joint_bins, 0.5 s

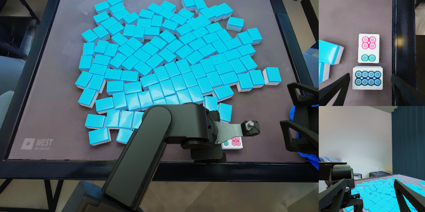R joints -32 11 -4 -55 -4 75 -30, 535 -128 196, 40 81 43, 90 -43 -2, 79. L joints 47 -5 -39 50 31 -64 -60, 498 -28 39, -2 -49 -87, -100 0 2, 69. Camera 418 111 485, 37 0 -93, -1 -100 -1

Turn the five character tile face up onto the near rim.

128 128 128 128 128 128 128 203 112 102 146 155 144 143 118 179
